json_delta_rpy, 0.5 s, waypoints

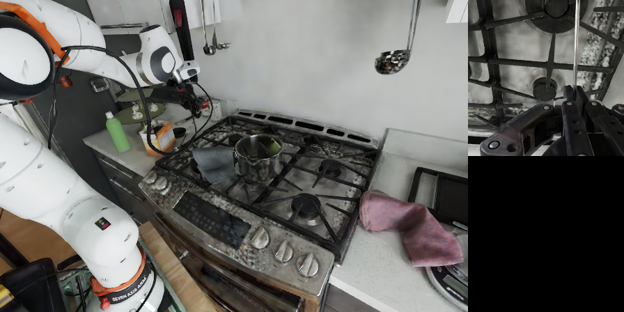R 468 296 216, 33 8 -94, -29 96 -2, 6. Camera 53 -485 583, 49 67 -56, 76 -64 -10

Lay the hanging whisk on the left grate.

{"arm": {"position": {"x": 64.6, "y": -35.8, "z": -129.1}, "rotation": {"roll": -6.4, "pitch": 24.3, "yaw": -5.8}, "grip": 0.00}}
